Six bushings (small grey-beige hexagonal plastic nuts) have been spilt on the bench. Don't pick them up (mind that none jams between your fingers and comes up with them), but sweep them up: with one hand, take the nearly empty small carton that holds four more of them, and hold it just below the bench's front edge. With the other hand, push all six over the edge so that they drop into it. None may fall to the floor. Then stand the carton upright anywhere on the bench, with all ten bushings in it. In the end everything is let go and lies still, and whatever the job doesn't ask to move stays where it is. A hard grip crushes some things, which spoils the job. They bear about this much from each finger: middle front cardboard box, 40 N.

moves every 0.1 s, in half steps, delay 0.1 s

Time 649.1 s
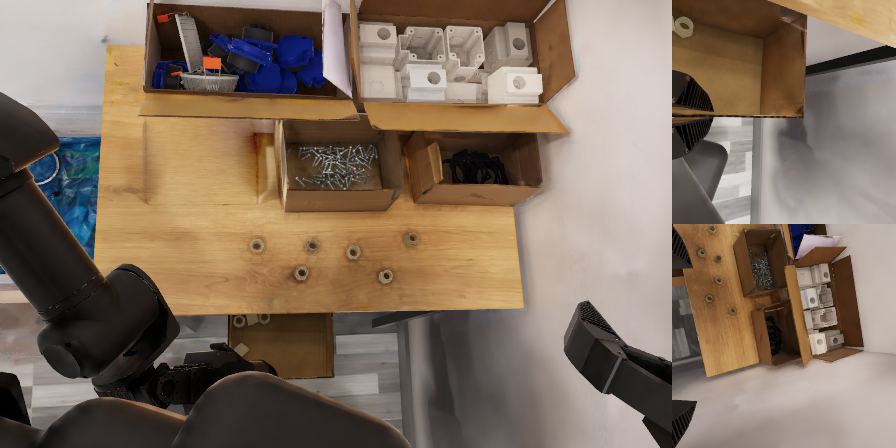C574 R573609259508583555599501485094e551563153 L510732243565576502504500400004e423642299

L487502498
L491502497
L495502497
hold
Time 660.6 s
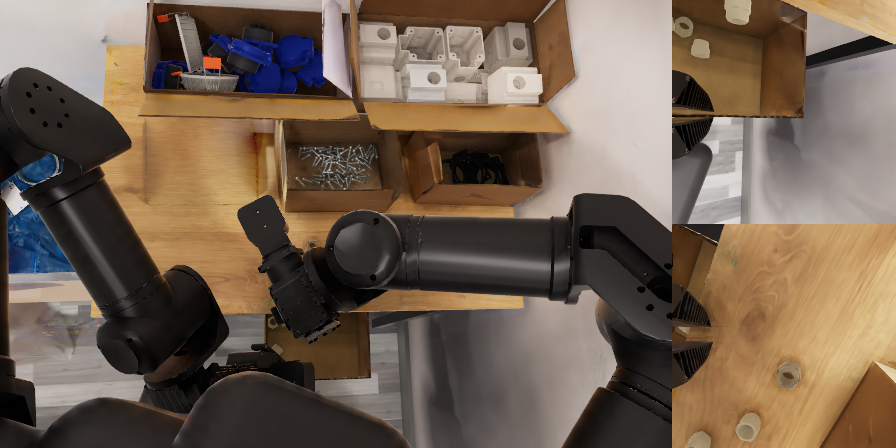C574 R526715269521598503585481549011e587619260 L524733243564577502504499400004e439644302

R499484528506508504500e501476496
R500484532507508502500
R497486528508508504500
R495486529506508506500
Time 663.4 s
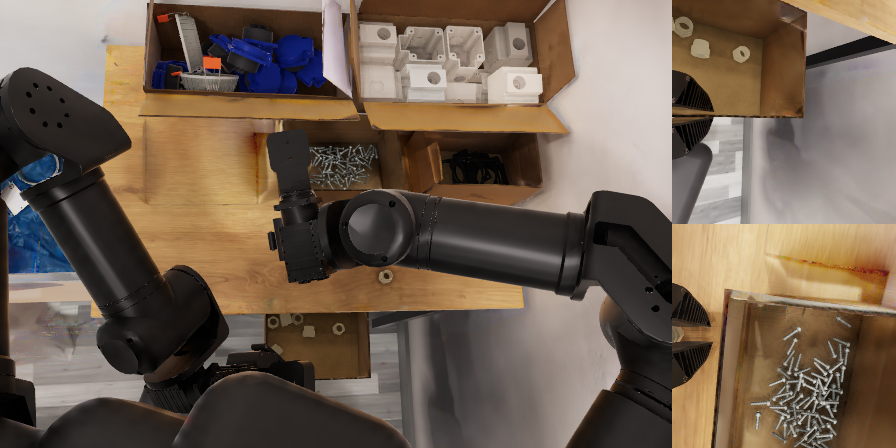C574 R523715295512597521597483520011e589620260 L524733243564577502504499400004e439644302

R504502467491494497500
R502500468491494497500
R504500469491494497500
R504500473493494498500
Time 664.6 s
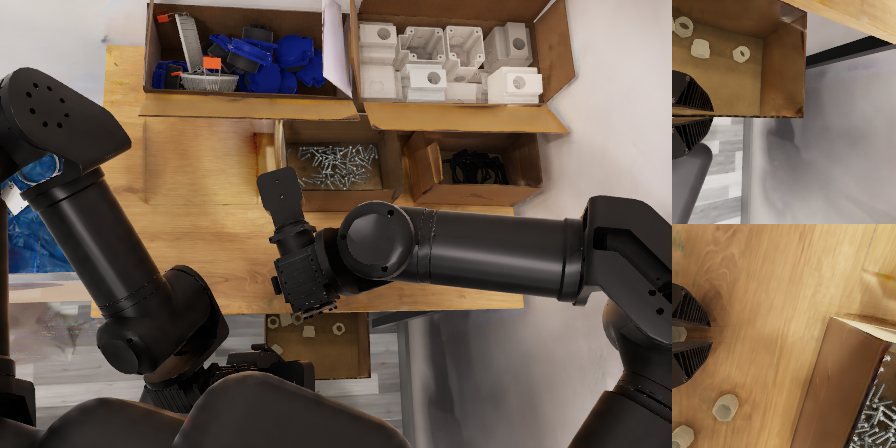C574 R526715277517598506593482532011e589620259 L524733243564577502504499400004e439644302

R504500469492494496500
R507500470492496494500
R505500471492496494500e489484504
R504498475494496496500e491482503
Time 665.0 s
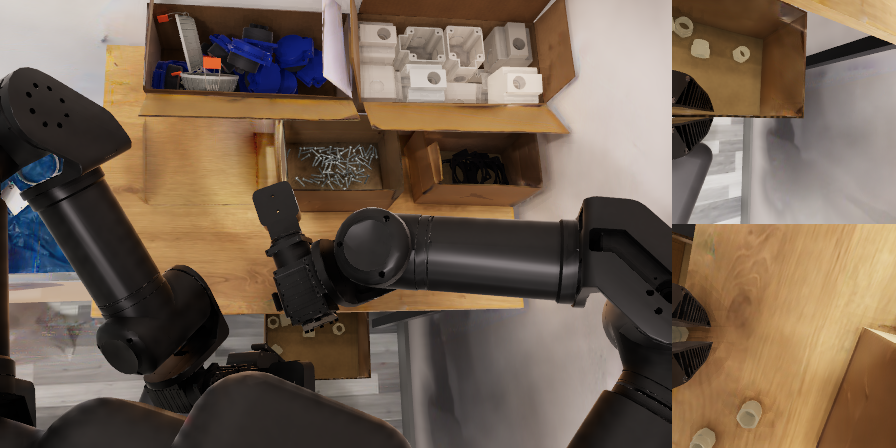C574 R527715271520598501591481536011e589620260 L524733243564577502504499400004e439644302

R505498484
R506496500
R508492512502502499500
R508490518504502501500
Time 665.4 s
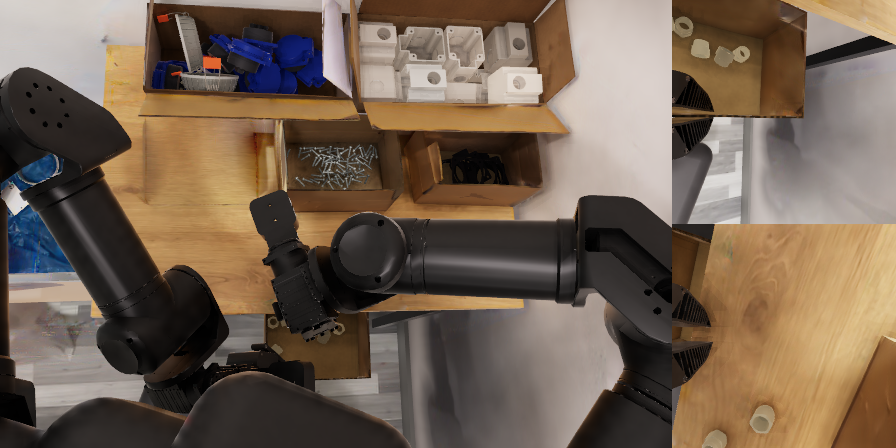C574 R527715269522598500590480538011e588618260 L524733243564577502504499400004e439644302

R506492517504502501500
R504492513504502499500
R504492513504502499500
R504492513
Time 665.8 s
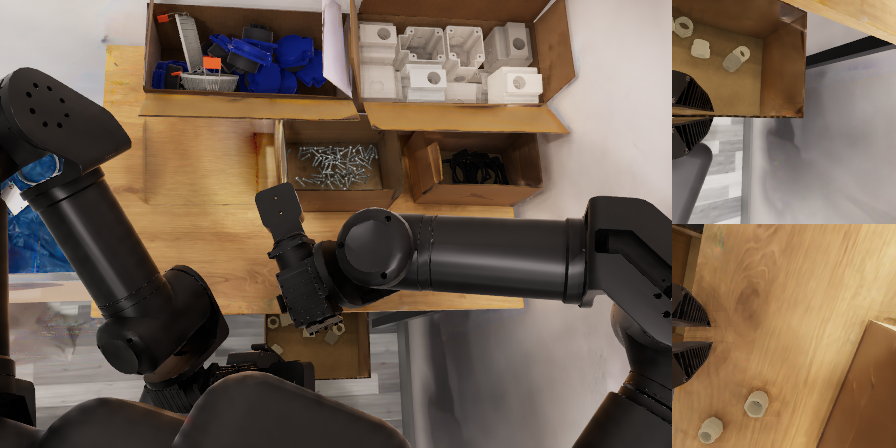C574 R528713272522598502591479537011e589616259 L524733243564577502504499400004e439644302

R506494513504502501500
R506494511
R503494509503502501500e497484499
R503494509e496482499
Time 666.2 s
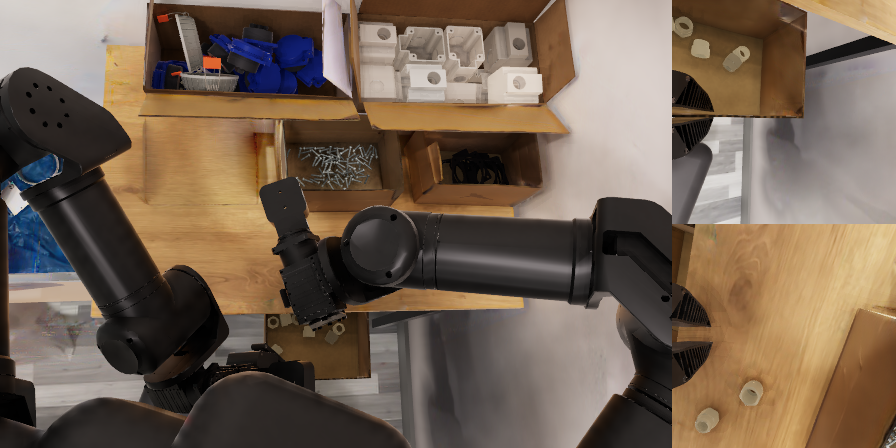C574 R529712274522598504591478535011e589615259 L524733243564577502504499400004e439644302

R505494509502502499500
R505496509502502499500
R505496509
R506494511504502499500
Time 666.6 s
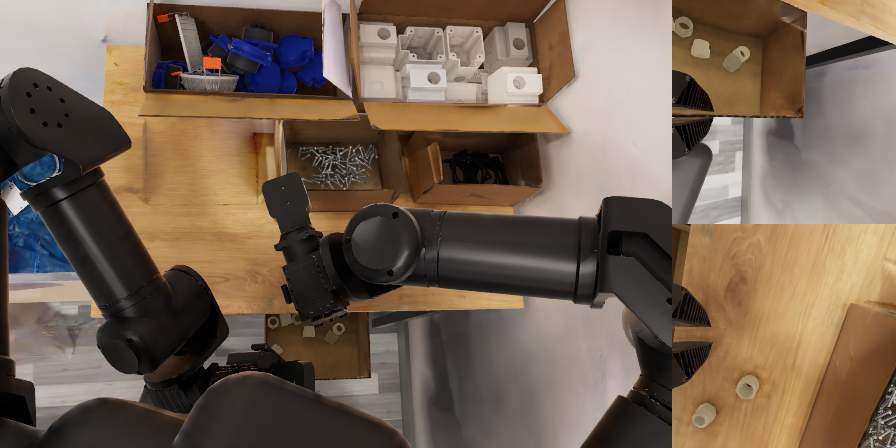C574 R530711275521598506591478534011e589613258 L524733243564577502504499400004e439644302

R506494511
R505494509502502499500
R503496508
R502498506
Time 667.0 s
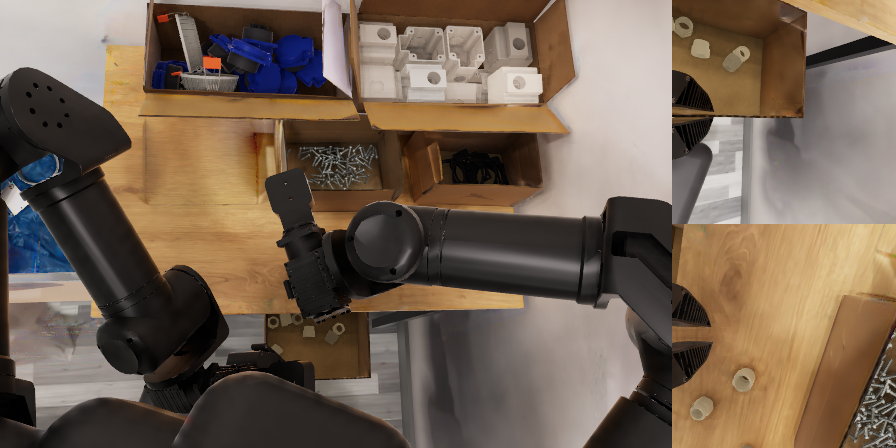C574 R530710277522597507592477533011e589613258 L524733243564577502504499400004e439644302

hold
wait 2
R506498513504502501500 L511500501
R510498524508504499500 L519500500
R511498528510506499500 L525498500
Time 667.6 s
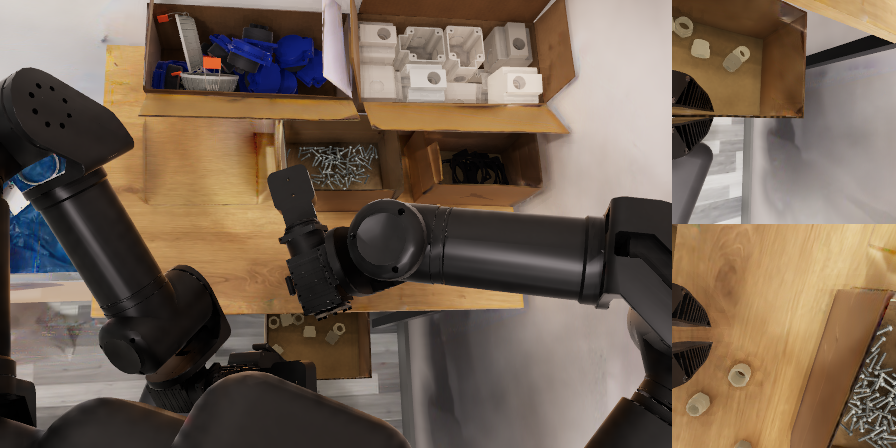C574 R531710279522597509592476532011e590612258 L525733243564577502504499400004e440644302

R511500528508504499500 L523498501
R514500529508504499500 L523498501
R514500529508506499500 L523500501
R511500526508506499500 L521500499
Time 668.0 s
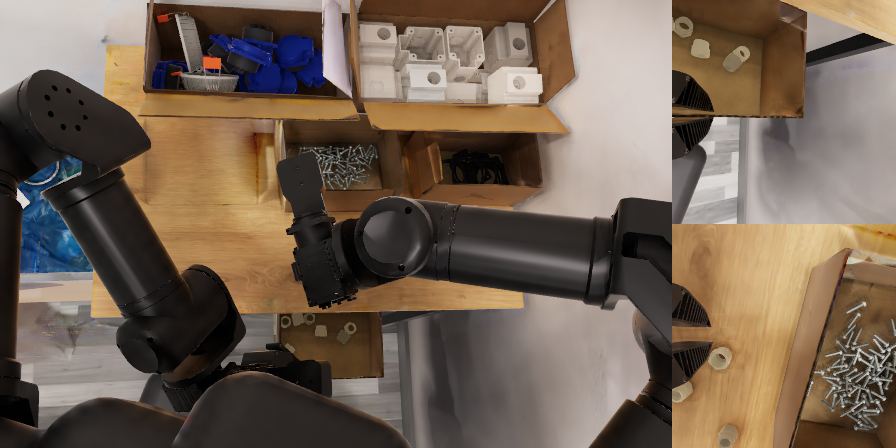C574 R533710284523596514593474527011e591612257 L529733243564577502504499400004e444644302

R511500528508504499500 L522500501
R511500528508504499500 L523500501
R514498529508504499500 L525500498
R514498529508504497500 L525498498
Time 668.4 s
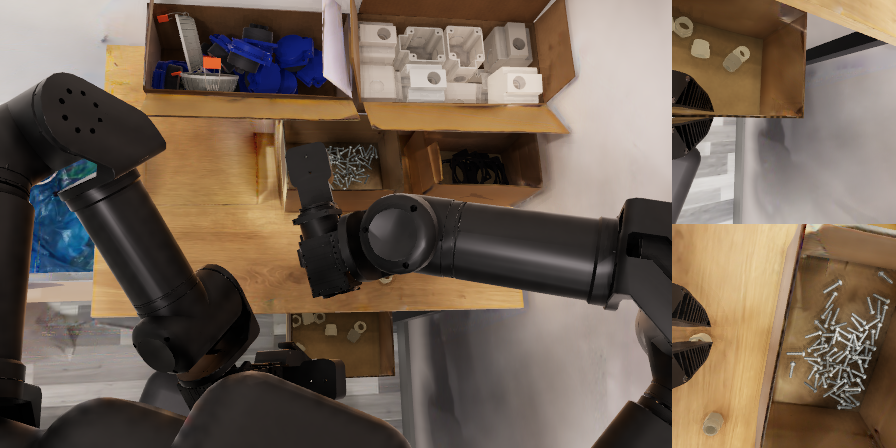C574 R535710289524595519593472523011e591612257 L534733244564577502504499400004e448645302

R512500530509506497500e496490499 L523498499e507516496
R512500530510504499500 L523500501e503518495
R511500526508502499500 L521500499
R509512514 L513500500
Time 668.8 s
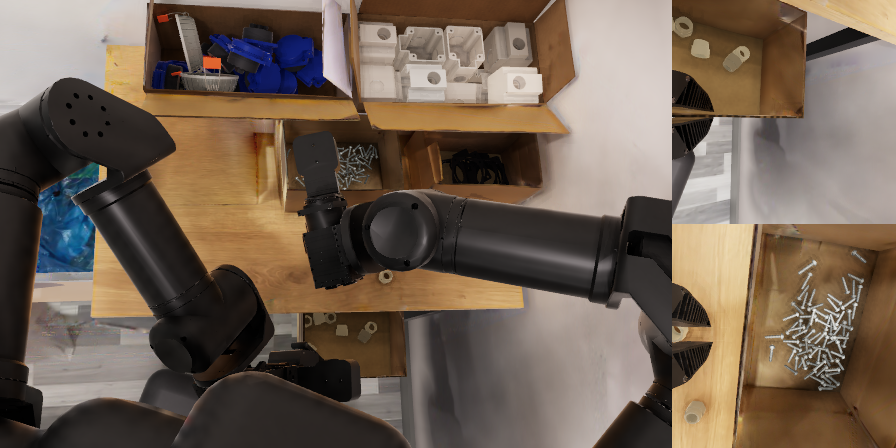C574 R538709295525594524593470519011e591611257 L538733244564577502504499400004e450646302

R504524505 L505500496
R501532497 L501500497
R502522487496500499500
R504514475493498498500 Le489514497
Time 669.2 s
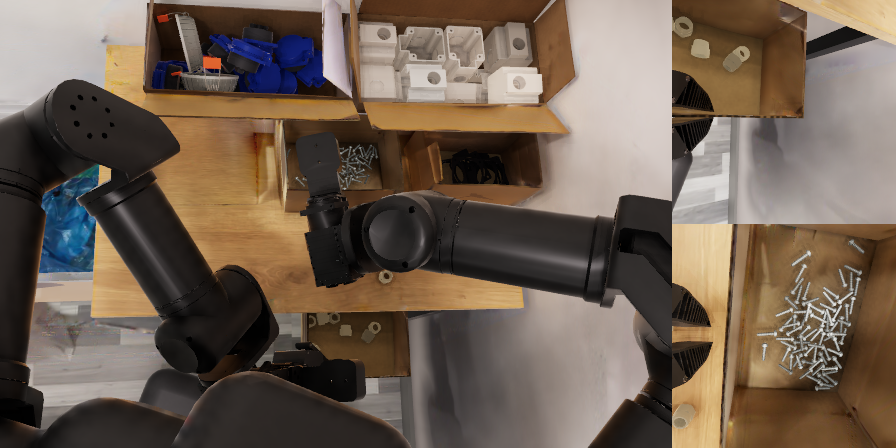C574 R538713296526593525593469518011e591613257 L539733244564577502504499400004e450647302

R503508478493498498500 Le486516496
R504504473492496496500
R505502471492496496500
R504502467492496496500
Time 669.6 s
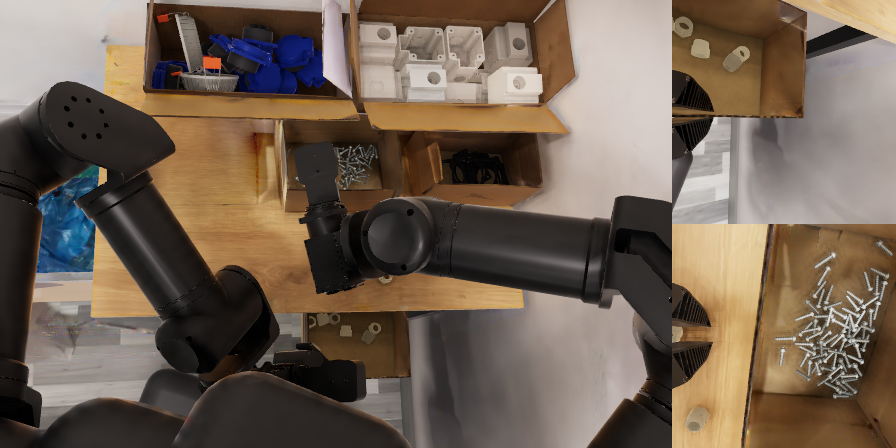C574 R539715292527594521593469521011e591614257 L539732243564577502504499400004e449648301

R506502468492496496500
R506502468491496497500
R506500479493496498500
R506500479495496497500
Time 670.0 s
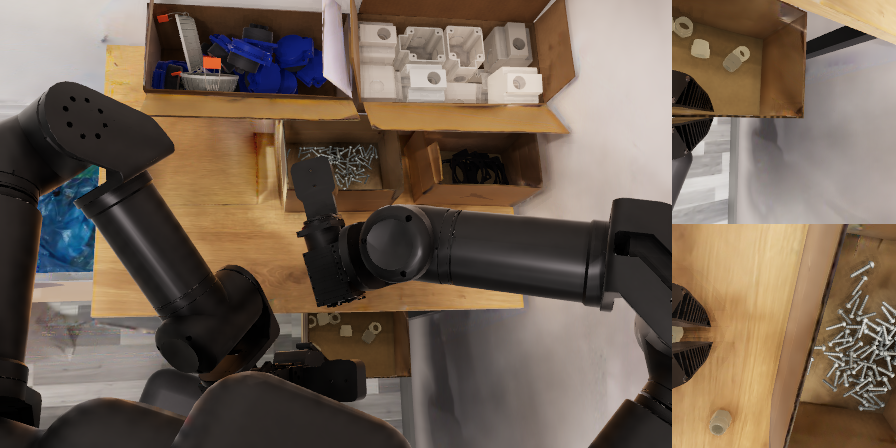C574 R540715286529594516591468526011e591613257 L539732243564577502504499400004e449649301

R506502473494496496500 Le491512497
R506502466492496496500 Le491512497
R504500467491496497500
R506500468492496496500e492486501
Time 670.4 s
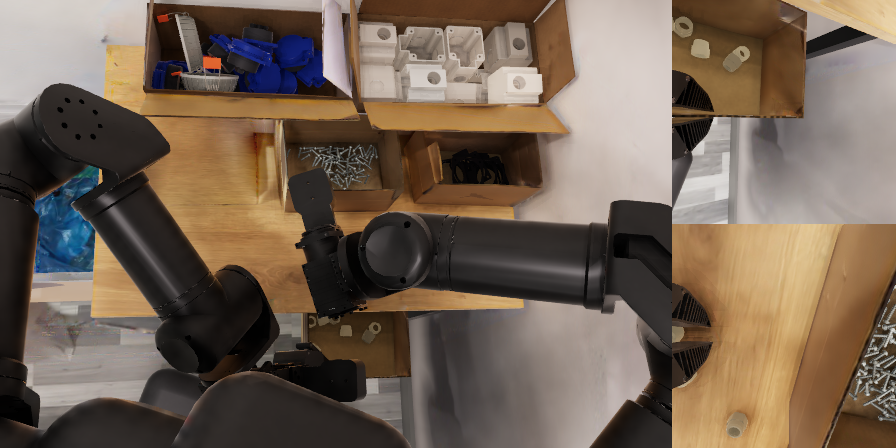C574 R541715281530594513590467529011e591613257 L539732243564577502504499400004e448650301

R506502479495498497500e490486501
R503500478494498496500
R504500473494496496500
R504500469492496496500
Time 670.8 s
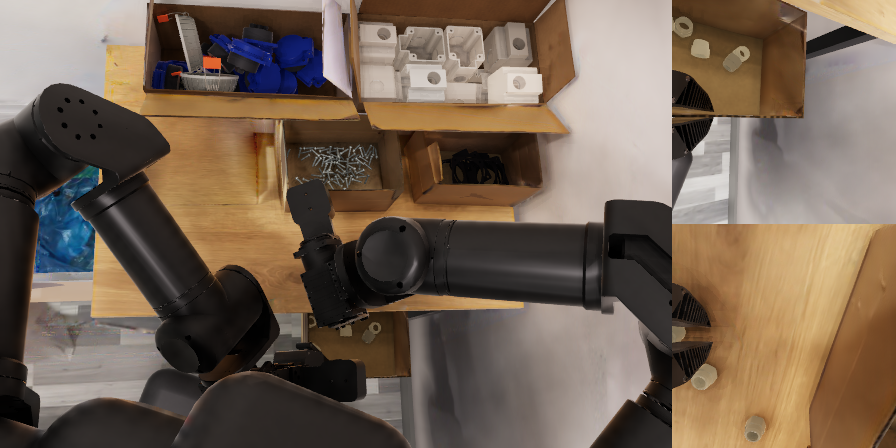C574 R542715276532594509588466532011e590611257 L539732243564577502504499400004e448650301

R506500468492496496500
R506498468492496496500
R504500475495496497500
R506494500501500497500 L504500501e497510497
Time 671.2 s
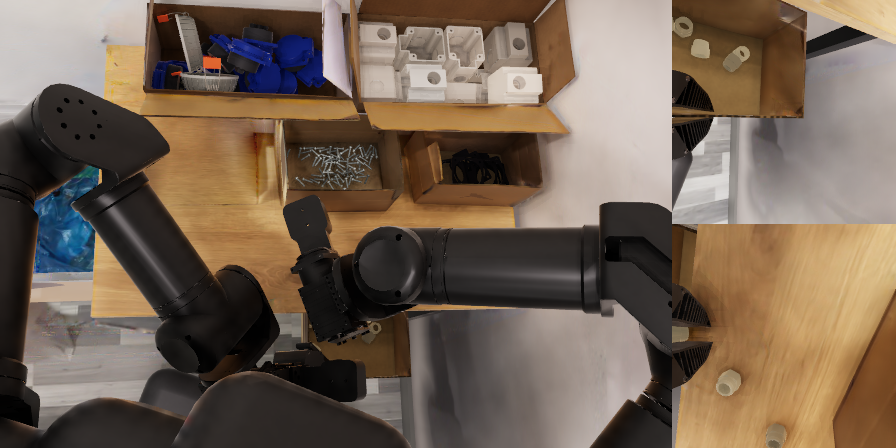C574 R542715270534594506587466536011e590610257 L539732243564577502504499400004e448650301

R510490518506502498500 L511500501e503512497
R513486525506502500500 L517500501
R513486527508504499500e500478494 L516500499
R511484526508504499500e498476494 L516500499
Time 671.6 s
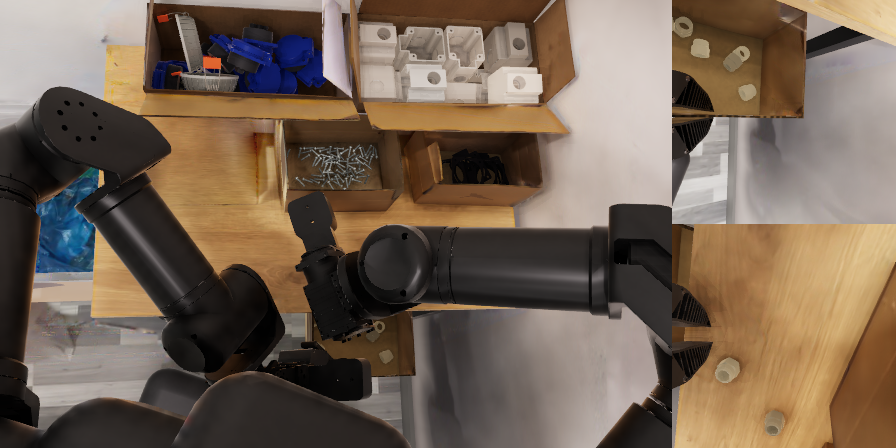C574 R544713273535593508587464534011e590608256 L541733244564577502504499400004e448651301

R513486525508502497500 L516500499
R512488523506502500500 L516500499
R513492527508502499500 L514500497e504514494
R514496529508504499500 L514500497e504516494
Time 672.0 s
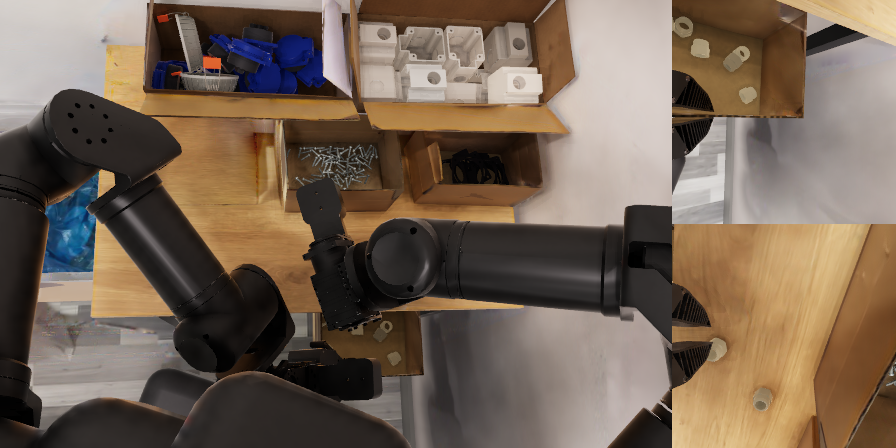C574 R546710278536593512587462531011e591605255 L544733244564577502504499400004e451652300

R513500527508504499500 L516500499
R514500529508504499500 L517500501
R514500529508504497500 L516500499
R514500529508504499500e496492499 L516500499
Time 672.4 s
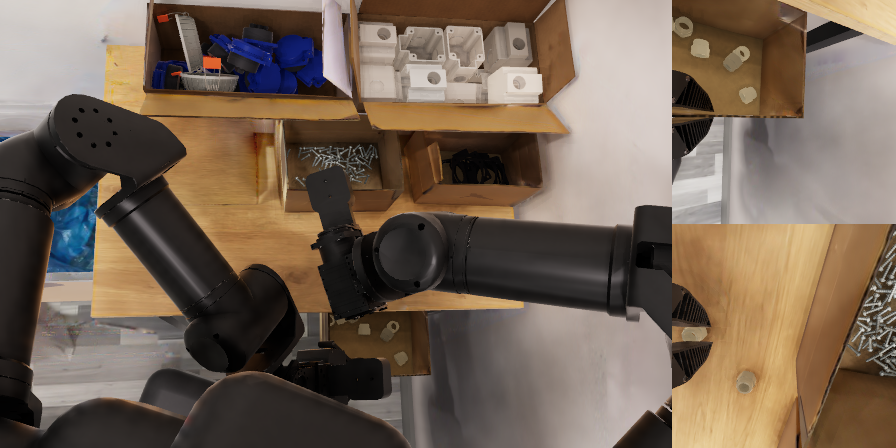C574 R549710283537591517587460527011e592605254 L547733244564577502504499400004e452654299

R514500529508504499500 L516498497e506516494
R508498518506502498500 L509498497e498518494
R503512508 L504500499
R501524502
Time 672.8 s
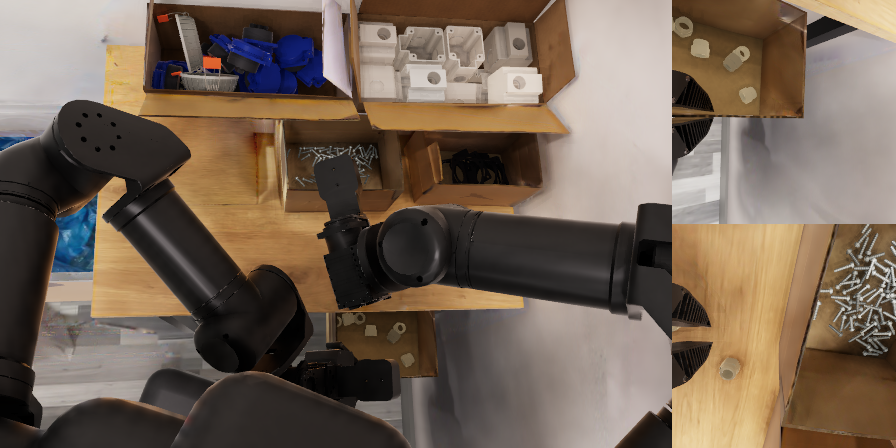C574 R551710287538590520588458524011e591604254 L550732244564577502503499400004e453656299

R501532497
R502522487497500499500
R504512475493498498500
R505506477493498498500 Le492514496
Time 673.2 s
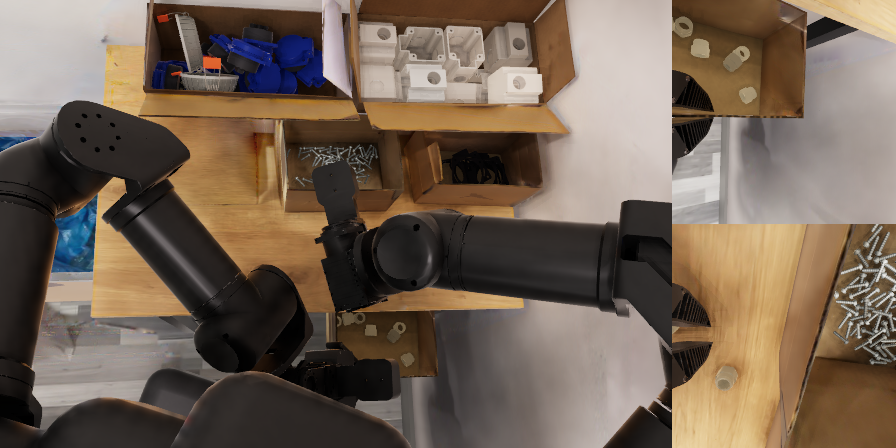C574 R551714286538590520587458524011e591607256 L550733244564577502504499400004e453656299

R504504475492498496500 Le492516494
R505502471492496496500
R504502467492496496500
R506502466492498496500
